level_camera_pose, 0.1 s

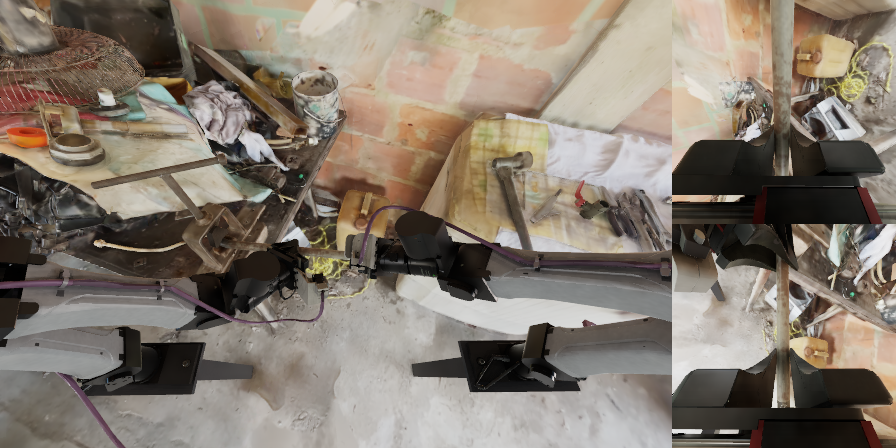R 54 532 238, -79 53 30, 9 -38 92, 20. L -95 546 270, 55 45 70, -6 86 -50, 19. Camera 567, 0 85 52, 100 0 0
R513633310421553530509462592020 L476636317555545570494586450019

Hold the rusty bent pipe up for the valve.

R513633310421554531509461592051 L476637317555546570492586450000
